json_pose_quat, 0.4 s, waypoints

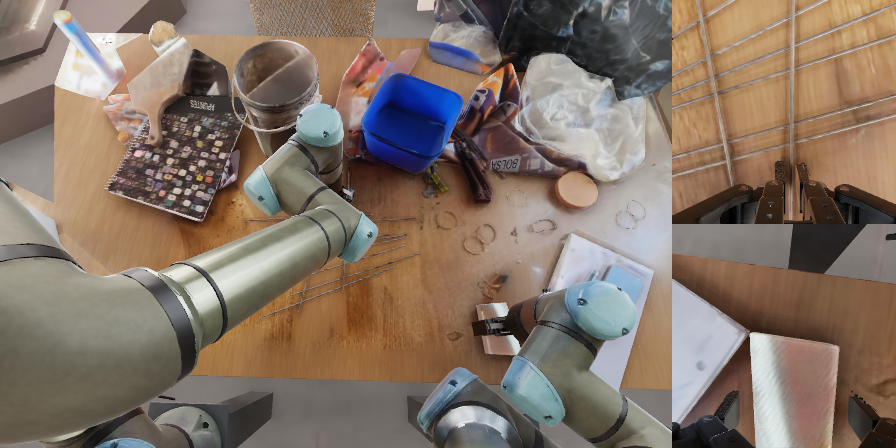R 242 -331 24, 0 0 -100, -11 99 0, 87. L 523 45 18, 0 -1 -100, 20 98 -1, 11. Camera 172 9 794, 36 1 -93, 3 -100 -1
{"right": {"position": [0.242, -0.331, 0.024], "rotation": [0.002, -0.056, 0.998, 0.000], "gripper": 0.087}, "left": {"position": [0.523, 0.045, 0.018], "rotation": [0.001, -0.100, -0.995, 0.003], "gripper": 0.011}}

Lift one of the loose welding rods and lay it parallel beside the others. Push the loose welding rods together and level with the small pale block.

{"right": {"position": [0.242, -0.331, 0.015], "rotation": [0.001, -0.056, 0.998, 0.000], "gripper": 0.053}, "left": {"position": [0.524, 0.045, 0.016], "rotation": [0.002, -0.101, -0.995, 0.003], "gripper": 0.000}}
